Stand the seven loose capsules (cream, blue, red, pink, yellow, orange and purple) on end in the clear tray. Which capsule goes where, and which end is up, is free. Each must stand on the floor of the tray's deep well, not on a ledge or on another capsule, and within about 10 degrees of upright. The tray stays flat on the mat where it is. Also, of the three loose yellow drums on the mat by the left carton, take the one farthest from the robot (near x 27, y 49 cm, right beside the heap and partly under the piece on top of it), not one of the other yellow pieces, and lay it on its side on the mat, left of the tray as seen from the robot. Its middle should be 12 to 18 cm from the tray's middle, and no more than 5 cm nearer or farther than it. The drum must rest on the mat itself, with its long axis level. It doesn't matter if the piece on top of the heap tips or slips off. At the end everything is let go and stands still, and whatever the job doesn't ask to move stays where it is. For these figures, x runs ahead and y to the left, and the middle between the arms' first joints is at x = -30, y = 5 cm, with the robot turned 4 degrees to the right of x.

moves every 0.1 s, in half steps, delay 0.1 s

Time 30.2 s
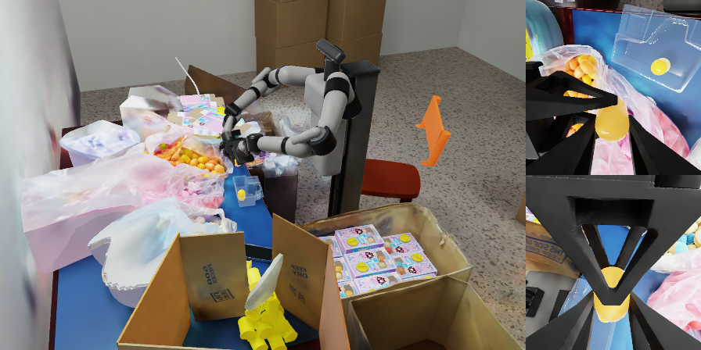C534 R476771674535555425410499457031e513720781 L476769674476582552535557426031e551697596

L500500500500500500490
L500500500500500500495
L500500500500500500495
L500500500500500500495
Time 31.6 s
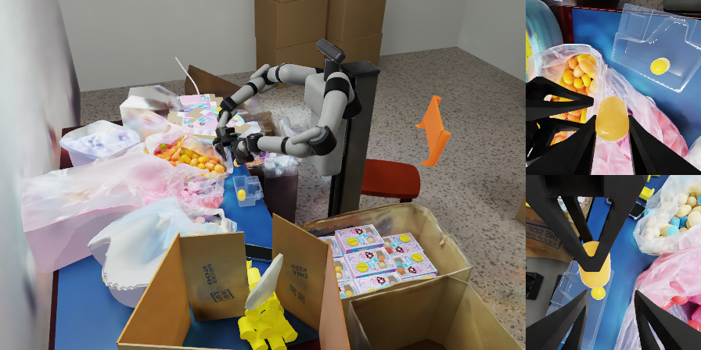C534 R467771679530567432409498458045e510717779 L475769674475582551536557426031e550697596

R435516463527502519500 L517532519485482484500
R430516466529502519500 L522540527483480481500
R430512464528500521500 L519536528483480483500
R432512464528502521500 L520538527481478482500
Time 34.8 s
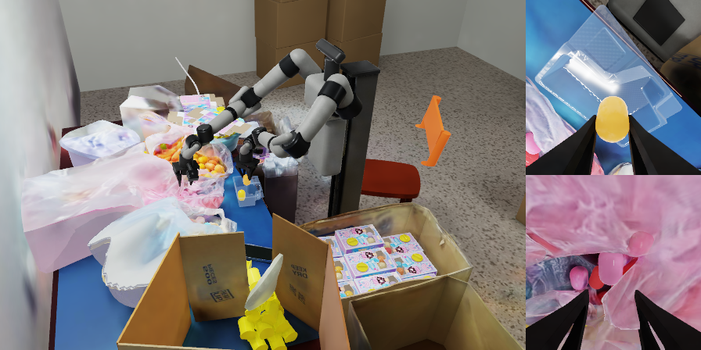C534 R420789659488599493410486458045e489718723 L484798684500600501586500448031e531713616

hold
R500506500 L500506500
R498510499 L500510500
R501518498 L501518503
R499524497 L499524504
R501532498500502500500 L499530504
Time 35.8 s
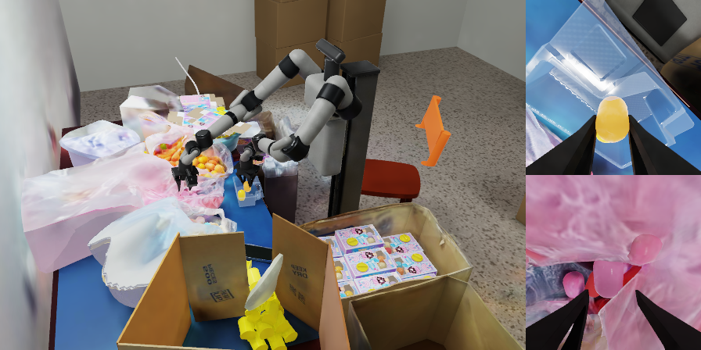C534 R418796659487599494410486459045e490720719 L485807683501600500586499449031e531718618

R503520497 L499514504
R501516496 L498512506
R503514499 L499512504
R503514497 L499510504
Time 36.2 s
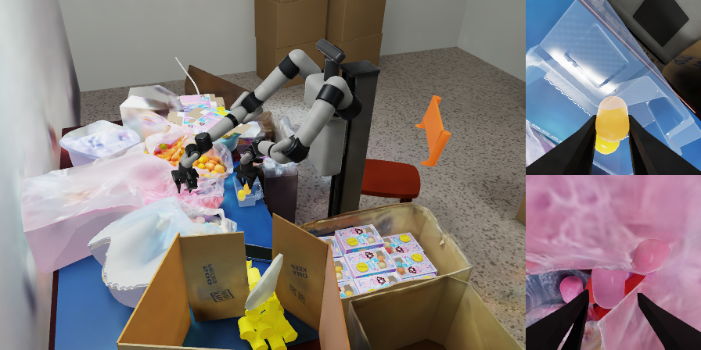C534 R418799658487599494410486459045e491721716 L485811683501600500586499449031e531720619

R503514499 L497510503
R503514499 L499510504
R503514499 L498510506
R503514499 L498506506
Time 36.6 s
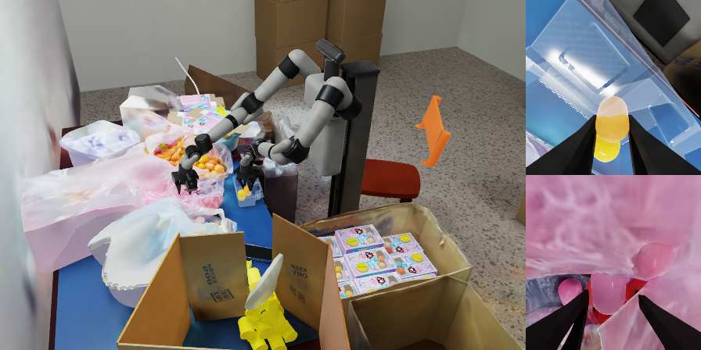C534 R418801658487599494410486459045e491721715 L485813683501600500586499449031e531721619

R504510500 L499502504
R504506500 L497498503
R503504499 L497498503
R503504499 L497498503
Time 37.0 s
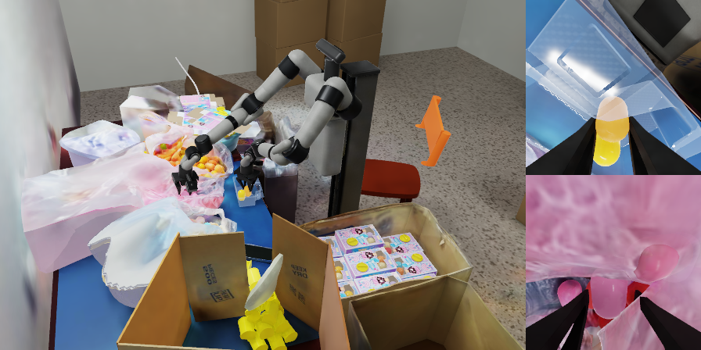C534 R418802658488599494410486459045e491721714 L485813683501600500586499449031e531721620

R503504499 L497498503
R503504499
hold
hold
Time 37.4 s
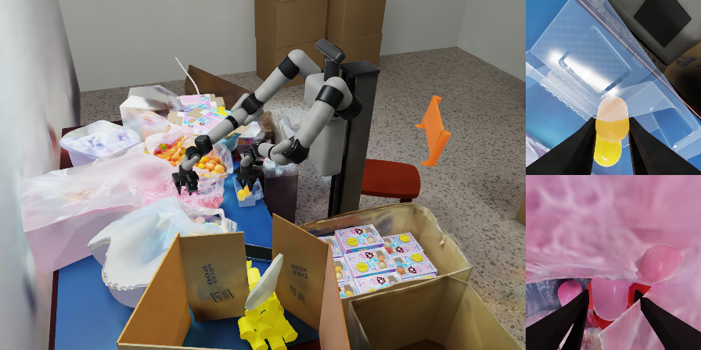C534 R418802658488599494410486459045e491722714 L485813684501600500586500449031e531721620

hold
R502500501500502500495 L500500500499500502514
R500500500500502500495 L500500500499500502510
R501500498500500500490 L500500500500500500505
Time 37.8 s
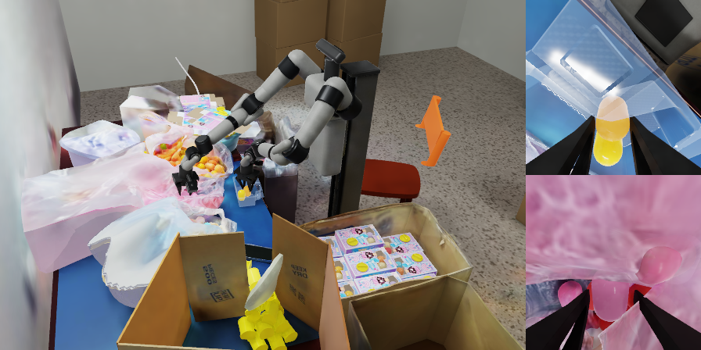C534 R418802658488599494410486459042e491722714 L484813684500600500586500448038e531721620

R500500500500500500490
R500500500499500502490
R496500499499500502490
R497498497499500502490
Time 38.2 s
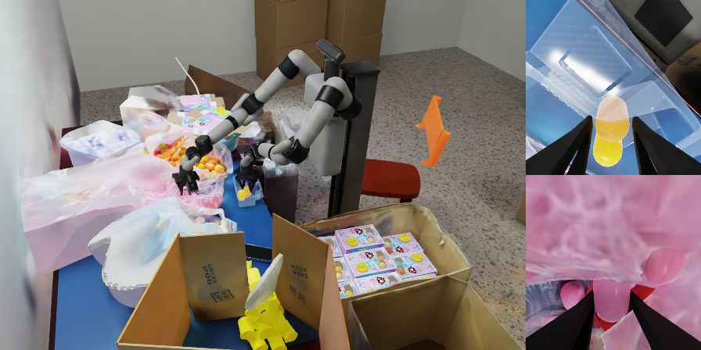C534 R419803658488599494410487459031e491722714 L484813684500600500586500448040e531721620

R496500500499502502495
R496500500499502502495
R497494501499502502495
R497486501499502502505 L501498498
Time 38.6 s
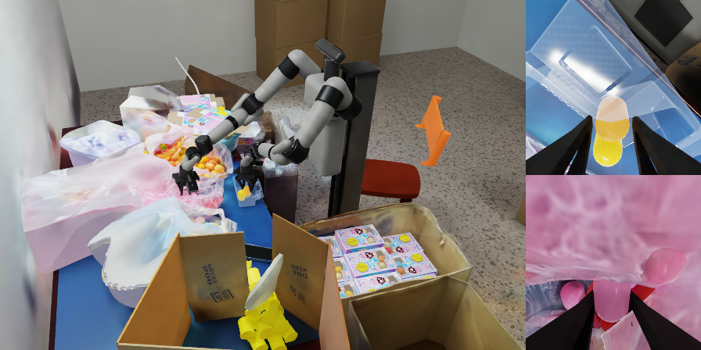C534 R419802658488599494410487459031e491722715 L484813684500600500586500448040e531721620

R499474497496500500500 L501496496
R500470504495500496500 L501496496
R505466515492500493500 L500492496
R510462519486500491500 L499490491
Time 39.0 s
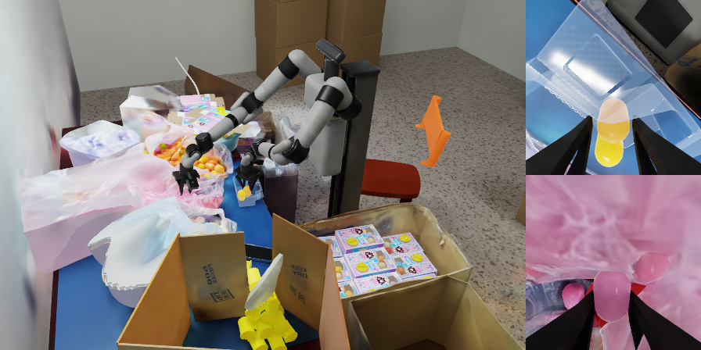C534 R420798656489599489410486458031e491722719 L485813685500600501585501448040e531721620

R523468525483500487500 L499476491
R532476535482502485500 L501466492
R550490544479500482500 L498444489500500500500
R560496552479500482500 L494430487499502502500
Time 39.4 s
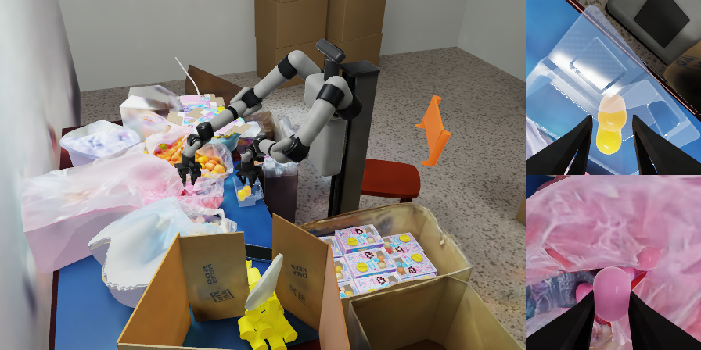C534 R425790658497597475410487458031e491722732 L486807685500600502585501447040e531718618

R537502544490502488500 L491452484
R536500541489502490500 L490462481504506506500
R552490532480500486500 L492458476512512509500
R538494529484500490500 L491466478508508507500
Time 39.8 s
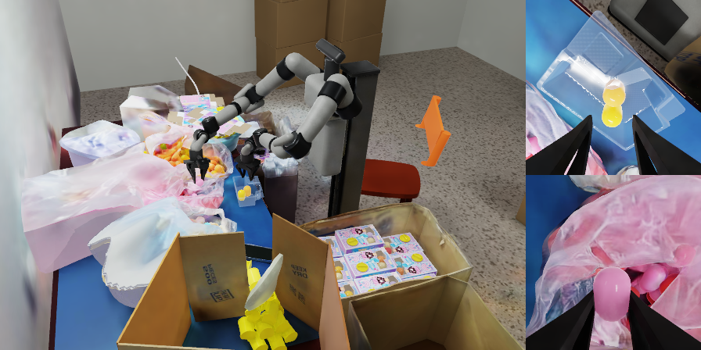C534 R435789664507593463409490459031e494725747 L485797684497600505582505443040e533712614

R535504543487502489500 L484468473509510512500
R555494537480498486500 L487464476516520514500
R541494528486498491500 L486472474510512512500
R539502538489500490500e530508547 L482472468510510512500
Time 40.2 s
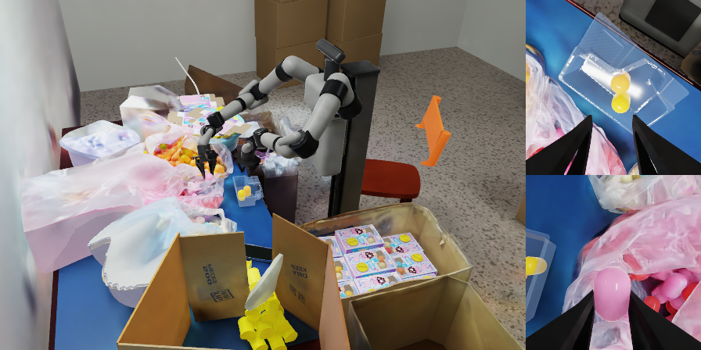C534 R444787670515586452409492459031e499726759 L483790681491598515574517435040e538707607

R553490535482500485500e537508556 L487464476516520514500
R543496529487498489500 L486468476510514512500
R544506537488500487500 L483472470510512514500
R556492533480500486500 L487464478517520517500
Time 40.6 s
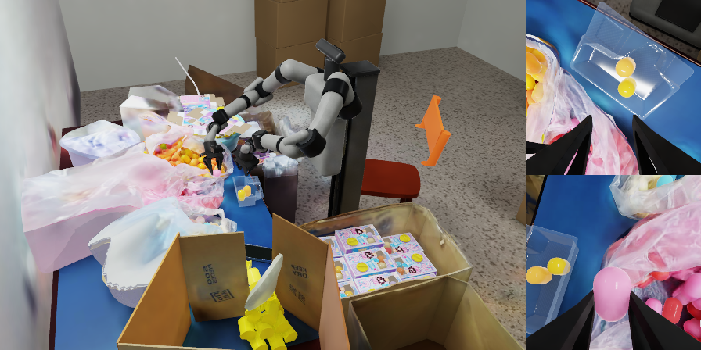C534 R453786675522579443409495459031e505727768 L481785678485595526565529430040e543702602

R542494530486500491500 L486470476510512512500
R541500532489500490500 L483470470510512512500
R549488524483498487500 L485464477515518516500
R537492522488498491500 L484472473509512512500
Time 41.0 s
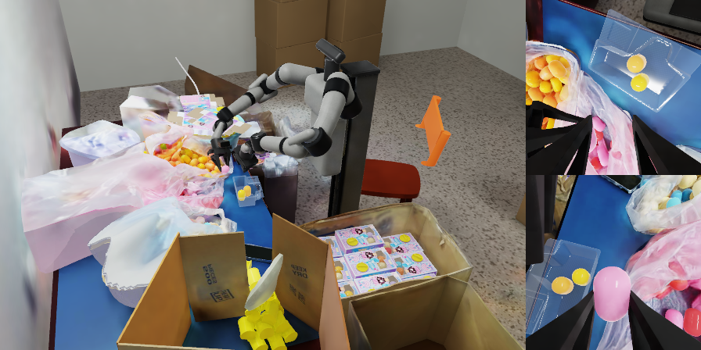C534 R462784679528569433409497458031e510725775 L479778676480590539552544426040e547700598

R528496517493500491500 L488476481507510511500
R531484503490498492500 L489468496512514513500
R527484501491498495500 L486468493510512512500
R523484496491500495500 L490476492505508508500
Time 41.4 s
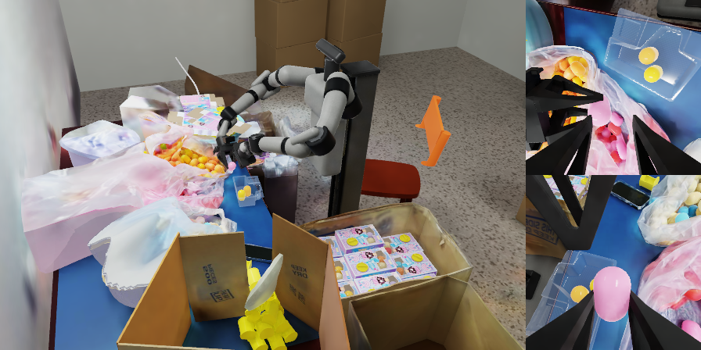C534 R469782681533562429410499457031e513722779 L477772675477584549541554426040e550698597

R523480489492500493500 L492480497506508507500
R515482488495500496500 L492486497502504505500
R507488494 L493496491
R504492495498500499500 L496498492
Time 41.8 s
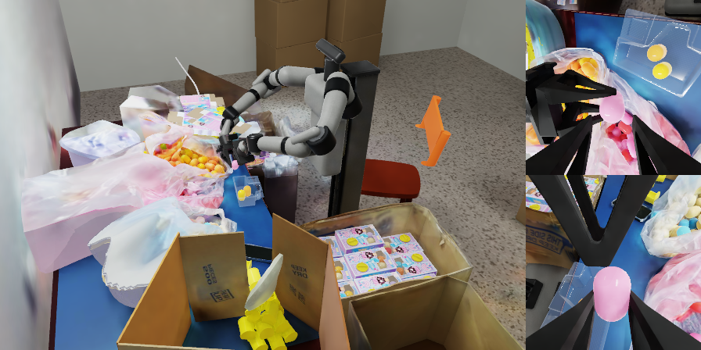C534 R472778679534558426410499457031e514722780 L477769676477581553535558426040e550697596

R505492493 L496500492
R503494497 L496500492
R503494497 L496500492
R501496498 L496500492
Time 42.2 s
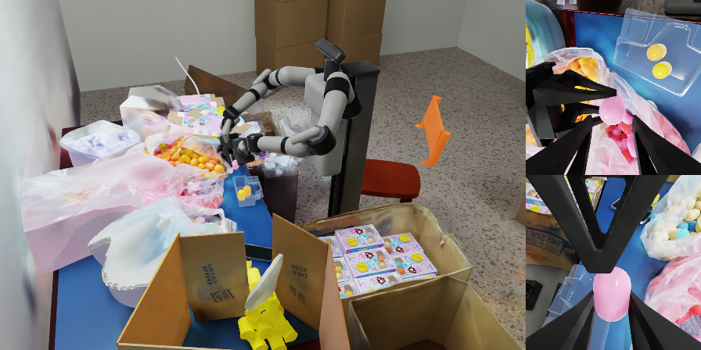C534 R473778679535557426410499457031e514721781 L476769676477582553535558426040e550697596

L498500495
hold
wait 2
R503494497 L498500499500500500508
R507490494 L500498500500500500508
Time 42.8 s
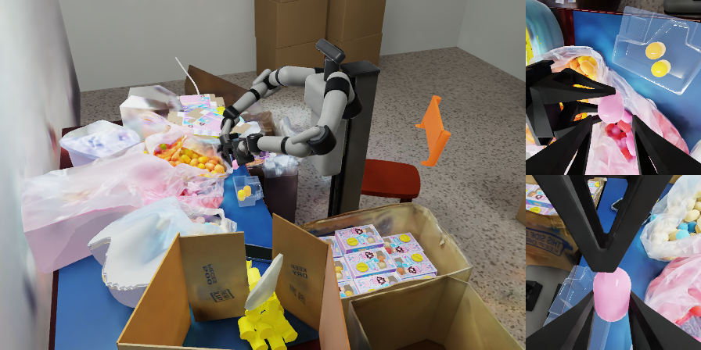C534 R473777679535557425410499457031e514721781 L476769675476582553535558426042e550697596

R508484490 L500498500500500500505
R505484491
R507486492
R506490496
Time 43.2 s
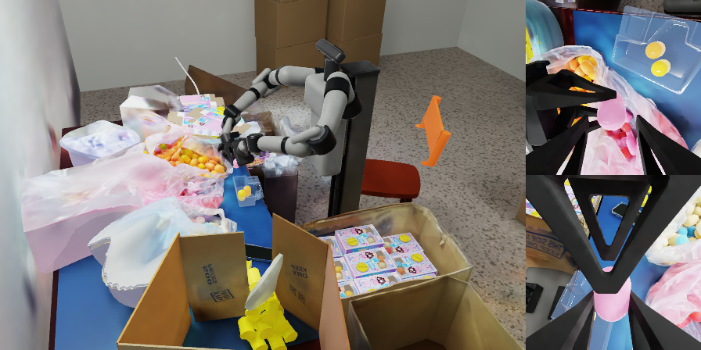C534 R474775677535557425410499457031e513720781 L476769675476582552535557426048e550697596

R504492495
R501496498
R503494497
R504492495
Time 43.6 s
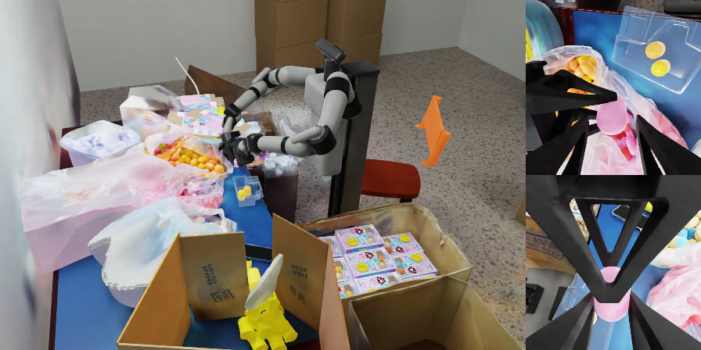C534 R475773676535557425410499457031e513720781 L476769675476582552535557426048e550697596

R504490495
R501494496
hold
hold
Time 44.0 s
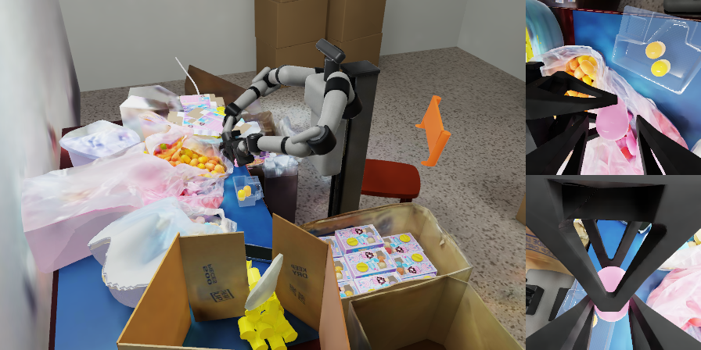C534 R476772675535557425410499457031e513719781 L476769675476582552535557426048e550697596

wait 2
L500500500500500500495
L500500500500500500495
L500500500500500500490
L500502500500500500490
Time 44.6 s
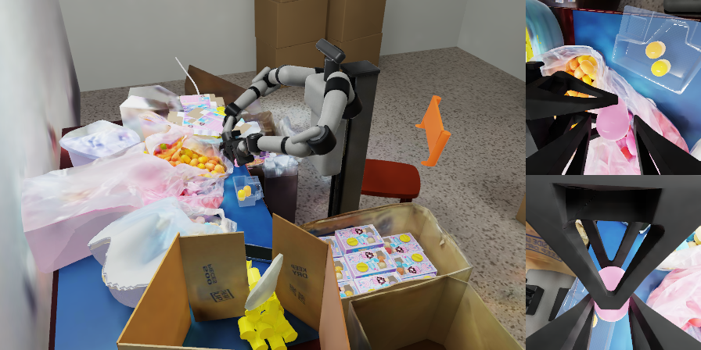C534 R476772675535557425410499457031e513719781 L476769675476582552535557426041e550697596

L500502500500500500490
L499500502500500500490
L499500502502500501490
L499500502502500501490
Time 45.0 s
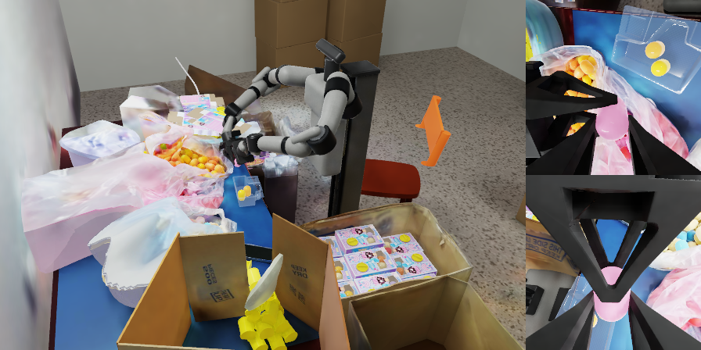C534 R476772675535557425410499457031e513719781 L476769675476582552535557426031e550697596

L499500502500500500495
L499500502500502500495
L499500502500500500495
L499500497500500500505
